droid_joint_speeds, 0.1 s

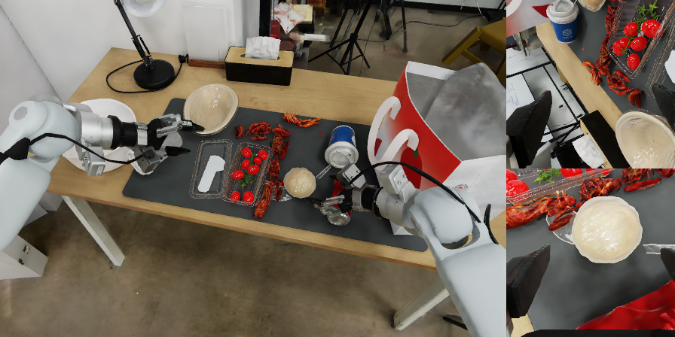R joints -22 44 -7 94 32 -41 -39, 597 -97 81, 46 66 -60, 84 -54 5, 88. L joints 22 -33 -6 -91 19 -44 49, 597 207 189, 50 -70 -50, -16 49 -86, 78. Camera 136 -28 753, 58 12 -80, 20 -98 0

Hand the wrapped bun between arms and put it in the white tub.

[0.35, -0.03, -0.42, -0.15, 0.24, 0.03, 0.04, 0.12, -0.08, 0.00, 0.06, 0.05, -0.01, -0.05, 0.02, 0.21]
